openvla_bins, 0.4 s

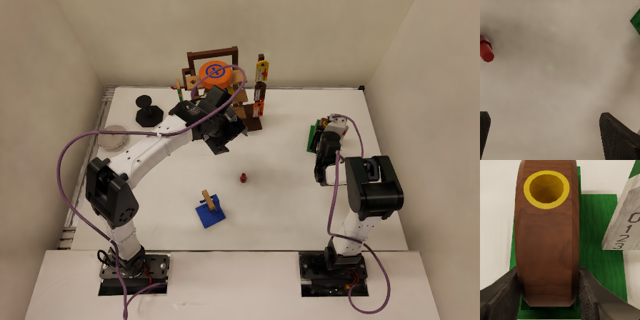R 309 -83 1073, 23 -64 73, 97 22 -11, 34. L -17 -62 900, 28 3 96, 75 -63 -20, 72. Camera 964, 1 -50 -86

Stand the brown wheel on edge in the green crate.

129 128 128 128 128 128 0 128 128 128 128 128 128 223
